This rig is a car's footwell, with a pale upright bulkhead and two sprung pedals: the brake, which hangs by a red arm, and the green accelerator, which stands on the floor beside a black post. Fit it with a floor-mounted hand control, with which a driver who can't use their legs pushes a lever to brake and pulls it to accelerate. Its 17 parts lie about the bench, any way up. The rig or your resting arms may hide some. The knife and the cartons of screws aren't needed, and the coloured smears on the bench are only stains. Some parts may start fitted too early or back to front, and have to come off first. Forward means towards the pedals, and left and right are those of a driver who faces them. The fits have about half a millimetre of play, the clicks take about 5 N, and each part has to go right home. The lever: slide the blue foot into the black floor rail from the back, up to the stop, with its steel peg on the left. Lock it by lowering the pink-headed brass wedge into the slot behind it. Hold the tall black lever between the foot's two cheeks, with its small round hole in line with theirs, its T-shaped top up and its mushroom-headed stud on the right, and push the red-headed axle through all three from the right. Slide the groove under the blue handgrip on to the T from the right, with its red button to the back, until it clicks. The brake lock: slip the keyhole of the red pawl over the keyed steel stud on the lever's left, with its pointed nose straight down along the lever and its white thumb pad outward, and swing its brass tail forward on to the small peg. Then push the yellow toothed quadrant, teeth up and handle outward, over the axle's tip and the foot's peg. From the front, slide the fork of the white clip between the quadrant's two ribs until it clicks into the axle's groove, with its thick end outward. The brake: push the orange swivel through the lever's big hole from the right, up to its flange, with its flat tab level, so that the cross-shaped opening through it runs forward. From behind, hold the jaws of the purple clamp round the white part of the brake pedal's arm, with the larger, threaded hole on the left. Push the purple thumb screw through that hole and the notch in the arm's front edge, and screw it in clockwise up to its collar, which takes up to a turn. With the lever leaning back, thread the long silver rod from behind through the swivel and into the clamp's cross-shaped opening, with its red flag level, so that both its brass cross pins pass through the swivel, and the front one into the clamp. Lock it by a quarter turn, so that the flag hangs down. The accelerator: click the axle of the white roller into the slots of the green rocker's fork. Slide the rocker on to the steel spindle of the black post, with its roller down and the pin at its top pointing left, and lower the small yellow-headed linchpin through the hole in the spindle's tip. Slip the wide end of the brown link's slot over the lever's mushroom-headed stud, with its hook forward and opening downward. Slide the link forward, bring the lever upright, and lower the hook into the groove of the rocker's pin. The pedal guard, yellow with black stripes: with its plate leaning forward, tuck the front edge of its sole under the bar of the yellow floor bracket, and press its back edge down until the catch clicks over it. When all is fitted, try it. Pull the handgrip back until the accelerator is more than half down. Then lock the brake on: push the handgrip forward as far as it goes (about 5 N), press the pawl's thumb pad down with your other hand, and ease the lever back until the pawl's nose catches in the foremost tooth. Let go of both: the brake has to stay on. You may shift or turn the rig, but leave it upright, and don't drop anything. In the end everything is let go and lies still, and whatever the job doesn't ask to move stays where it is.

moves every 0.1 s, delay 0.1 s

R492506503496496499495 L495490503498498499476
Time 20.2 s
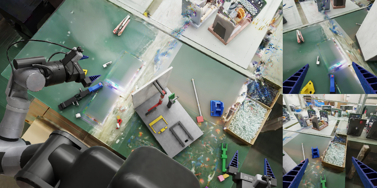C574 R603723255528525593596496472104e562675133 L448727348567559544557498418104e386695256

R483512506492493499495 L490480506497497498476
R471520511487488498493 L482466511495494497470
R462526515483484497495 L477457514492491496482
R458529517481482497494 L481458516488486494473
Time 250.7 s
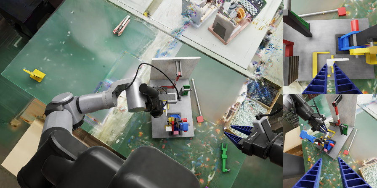C574 R577708277439562548575528560040e602638186 L527763309550586502504501400015e431707293

L506500498
L502501499
hold
hold
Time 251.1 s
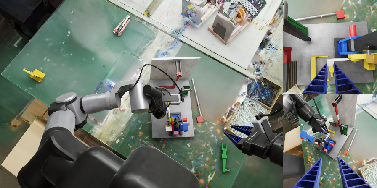C574 R577708277439562548575528560040e602638186 L529763309550587503504501400016e433707293

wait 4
L499500499
L498501498500501501490
L499501497
L500501497
L501500497
L501500497
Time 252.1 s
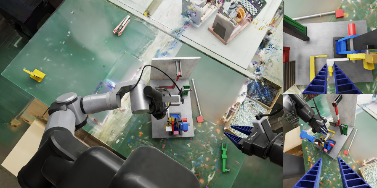C574 R577708277439562548575528560040e602638186 L529763308549587502503501400016e433707293

L501500497
L501500497
L501500497
L500500498
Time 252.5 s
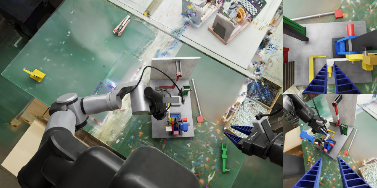C574 R577708277439562548575528560040e602638186 L529763307549587503503501400016e433707293

hold
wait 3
L500500497
L500500496
L500500496
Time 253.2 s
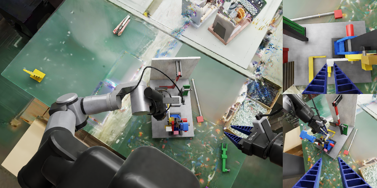C574 R577708277439562548575528560040e602638186 L529763306549587502503501400016e433708293

L500500497
L500500498
L500500498
L500500498
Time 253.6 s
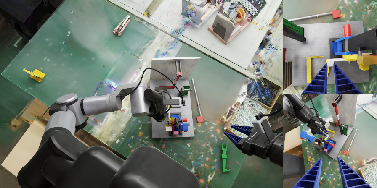C574 R577708277439562548575528560040e602638186 L529763305549587502503501400016e433708292

L500500498
hold
hold
hold
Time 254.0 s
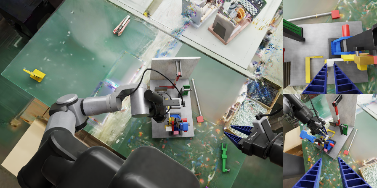C574 R577708277439562548575528560040e602638186 L529763304549587502503501400016e433708292

hold
L500501498
L500500496
L500500495
L501500494
L501501493
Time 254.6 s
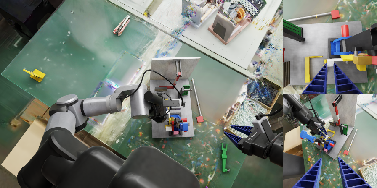C574 R577708277439562548575528560040e602638186 L529763304549587503503502400016e433708292

L500501493
L500500496
L500500498
L500500498
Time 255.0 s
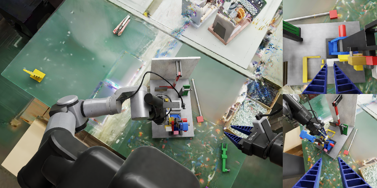C574 R577708277439562548575528560040e602638186 L529763302549587503503501400016e433709291

L500500498
L500500498
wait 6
L500500500
L500500500500500500514
L500500500500500500513
L500500500500500500510
L500500503
L500500504
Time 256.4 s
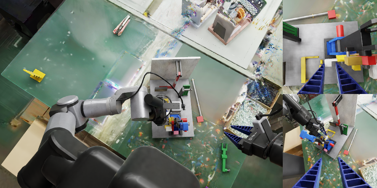C574 R577708277439562548575528560040e602638186 L529763301549587502503501400027e433709291

L500499503
L498496503
L496493503
L494490503
L492488503
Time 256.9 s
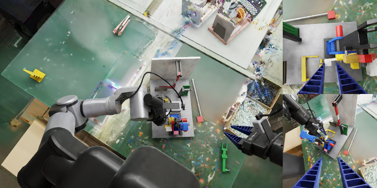C574 R577708277439562548575528560040e602638186 L528761301549587502502500400027e432708291

L490484503
L489481503
R493496504502503504500 L487486502505504499500
R486493508504506509500 L485492500509508498500
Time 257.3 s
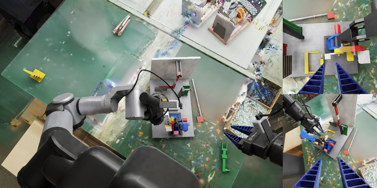C574 R576707278438560550576529558040e602638185 L524754301550586503500503400027e427706292

R481491512506511514500 L478493497513513497500
R479489516507515518500 L475491496516518496500
R484490515505517519495 L473491496518519496500
R491492515503519520495 L473490497519519496500
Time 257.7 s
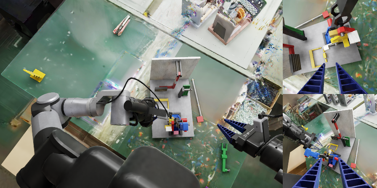C574 R569702285439539568578542546039e602640181 L515751299557582509478525406027e413700291

R500496514501520519495 L474490497518520496500
R505500512499520518500 L475490499518520496500
R511506508497521518500 L476490501519520496500
R515511505496521518500 L477490501518520496500e465461489
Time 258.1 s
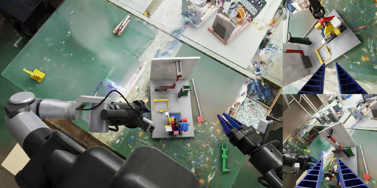C574 R572701291454523586574564522034e602644177 L505747298566575511454551427027e395687288

R519518501494521517500 L478490503518520496500e470458491
R519522498492520517500 L478491505519519496500
R519528494490519517500 L479491506519519496500
R519532491489519517500 L480492506518519497500
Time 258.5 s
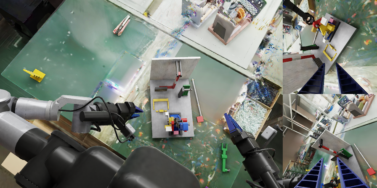C574 R581710291477524594558581494034e601648173 L497742298575566509442571459027e385670286

R517537485487518517500 L481492508519520497500
R514540482487517517500 L482492509519520497500
R510543478486517517500e496514488 L483492511519520497500
R506544475485516518500e496513488 L485492512519520496500
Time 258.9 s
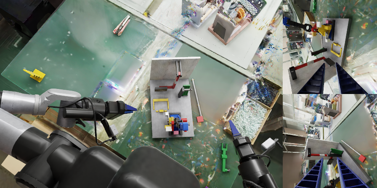C574 R588727283495538592530589465034e600652170 L490738301581559502441581498027e382656287

R501543471484514518500 L486492513519520496500
R498543469483513518500 L486492514519520497500
R491543465483512519500 L488491516520520497500e497502494
R486541464483510519500 L489491517520520496500e495511491
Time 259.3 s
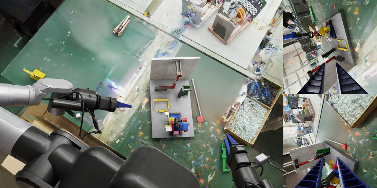C574 R587745270499558581496581442034e599655168 L486734305584554492452580536027e383651288

R480537462483509519500 L489491519520520496500
R477533462483509519500 L491491521520519496500
R471527462483507521500 L494489521519520495500
R468521463484506522500 L495490521518519496500e503523503
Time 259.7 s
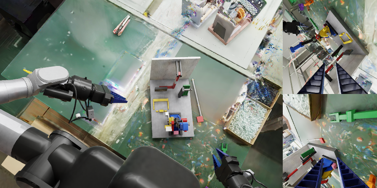C574 R576759255487575565465558426034e599655167 L482730311584551481474569568027e382656287

R465514464485506522500 L497491520516515497500e503525501
R462508465486506522500 L499491519513512496500
R460500470488505523500 L500493515510510497500
R460494475489504523500 L500496512508507499500
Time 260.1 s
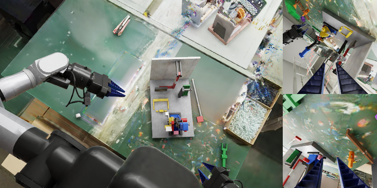C574 R560763240465578551444527422034e598656165 L481727317582551474492556583027e384664288

R469491483492503518500 L500497509506505499500e504517500
R476491488494502514500 L500497508505504499500e503520497
R481494494496501511500 L501496507504502499500
R485497498497501508500 L501497505
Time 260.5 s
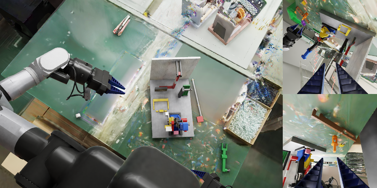C574 R548759235449573546438506422034e597657163 L481726319581551472498551586027e386669288

R489500501498501505500 L500499502
R490502502499500504500 L500499502e501516494
R494502501 L499499502e501516494
L500498503
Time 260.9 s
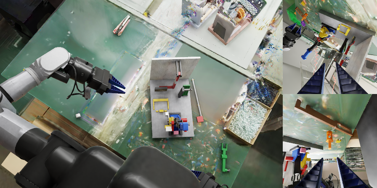C574 R544759236445571545437500422034e597660163 L482726319581551472498550586027e386672288

L499499502
hold
L499500502
L500500502
L500500502
L500500502
L500500502
L500499502
L500499502
L499500502
L499500502
R496508504500502500500
R491516508500503500500
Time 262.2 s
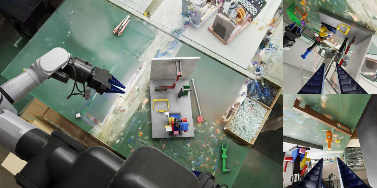C574 R544761236446571545436501423034e597661164 L481726319581551472498550586027e386673287

R492511505
R495509504500502501500
R495511505
R494511505500502500500
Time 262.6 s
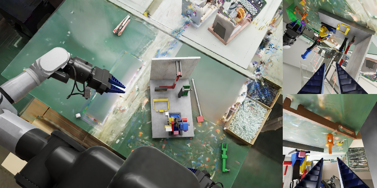C574 R540766239446570547434500425034e597667165 L481726319581552472498550587027e386673287

R497505503
R497504502
R496504503
R496505504
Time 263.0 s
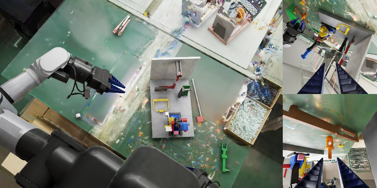C574 R539768240447570547433500425034e596670166 L481726319581552472498550587027e386673287

R497504503
R498504503
R497504503
R498504503
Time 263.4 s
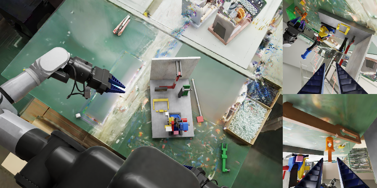C574 R537770241447570547433500425034e596672167 L481726319581552472498550587027e386673287

R499502501501500500466
R500501500501500500466
R500500500500500501480
R500500500500500500493
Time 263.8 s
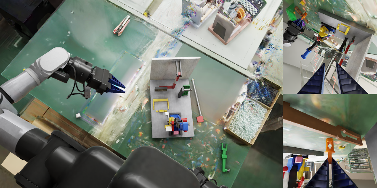C574 R537770242447570548434500425008e596673167 L481726319581552472498550587027e386673287

R500500500500500500493
R500500500500500500493
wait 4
R501489501
R501478501
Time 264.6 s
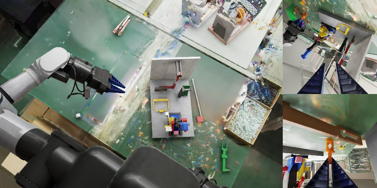C574 R537769242447570548433500425008e596671167 L481726319581552472498550587027e386673287

R500476503499501503493
R500479505498502505493
R505483511496504509493
R507486516494505513493
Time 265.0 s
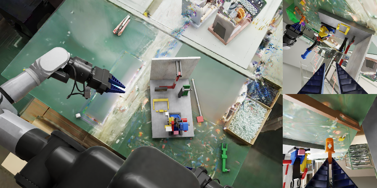C574 R538760244442567547431492428008e598668168 L481726319581552472498550587027e386673287

R512490523492507517493
R515491528490509521493
R518492529489509521493
R517491529489509522493
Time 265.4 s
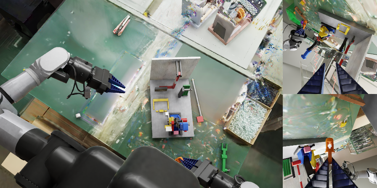C574 R543756253429554546431461439008e598673174 L481726319581552472498550587027e386673287

R517491530489510522493
R517492529489510521493
R517492529489509522493e490528518
R516492528489509522493e487530518
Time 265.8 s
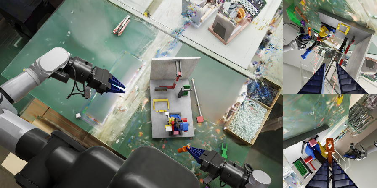C574 R548752265420535548443430457008e596682183 L481726319581552472498550587027e386673287

R518492529489511522493
R518491529489511522493
R517491529489510522493
R516492528489509522493e481524522
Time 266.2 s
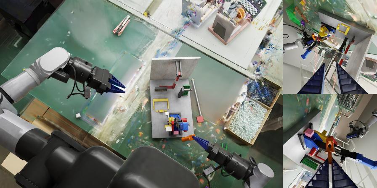C574 R555747277419516556467408478008e590693192 L481726319581552472498550587027e386673287

R515493526490509520493e480523519
R516491526491510519493
R510494518493507514493
R504495513496505510493
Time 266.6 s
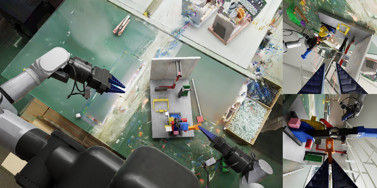C574 R560744287423502564491401493008e585699199 L481726319581552472498550587027e386673287

R500497507497503506493
R497498504498501503493
R494498502499501503493e492509492
R491498501e490511488
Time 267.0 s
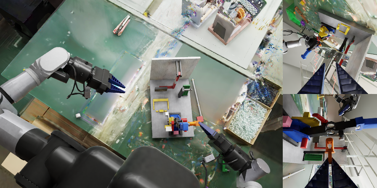C574 R559744289424500565497400497008e583701199 L481726319581552472498550587027e386673287

R492496503501502502493
R490497501
R493499500
R498499499
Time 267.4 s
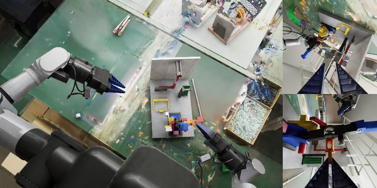C574 R555743289425498567499400496008e581703196 L481726319581552472498550587027e386673287

hold
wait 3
R499500500500501501493
hold
R497500500
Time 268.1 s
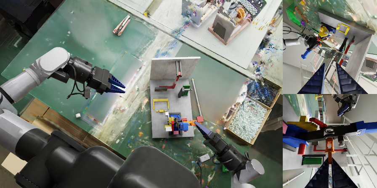C574 R555744289426498567499400497008e581704195 L481726319581552472498550587027e386673287

R497499501
R496499500
R496499500
R497500500
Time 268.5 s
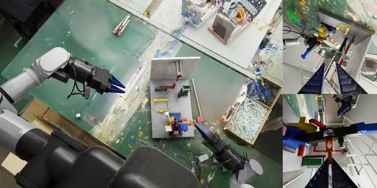C574 R553743289426498567500400496008e580704194 L481726319581552472498550587027e386673287

R498500500
R497500500e496504495
R496500499e495504495
R498500500
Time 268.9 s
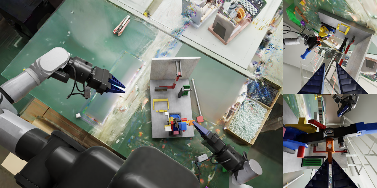C574 R553743289426498567500400496008e580705193 L481726319581552472498550587027e386673287

R499500500
hold
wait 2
R494500500
R490500499
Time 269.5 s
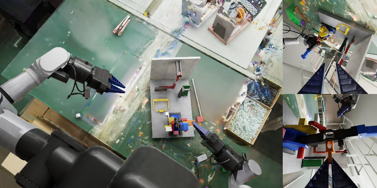C574 R552743289426498567500400496008e579705192 L481726319581552472498550587027e386673287

R491500499
R493500499
R493500499
R493501499499501500493
